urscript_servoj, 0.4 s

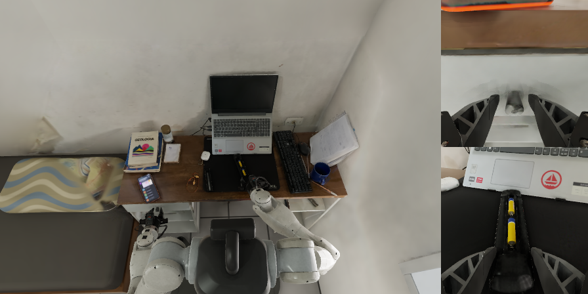R joints -80 -52 48 -103 48 22 -29, 489 -122 17, 82 21 -53, 25 -97 1, 47. L joints 121 -62 -98 -88 -28 -1 -7, 354 389 -88, 87 0 -49, 0 -100 1, 38. Camera -123 35 1239, 56 -1 -83, -2 -100 0
servoj([-1.3992, -0.9009, 0.8442, -1.7963, 0.8375, 0.3883, -0.5043]) # right
rq_move(109) # right
servoj([2.1141, -1.0843, -1.7098, -1.5355, -0.4841, -0.0095, -0.1223]) # left
rq_move(136) # left

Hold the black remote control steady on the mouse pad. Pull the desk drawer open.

servoj([-1.3993, -0.9016, 0.8437, -1.7953, 0.8382, 0.3852, -0.5051]) # right
rq_move(177) # right
servoj([2.1034, -1.0821, -1.7042, -1.5362, -0.4787, 0.0045, -0.1154]) # left
rq_move(237) # left
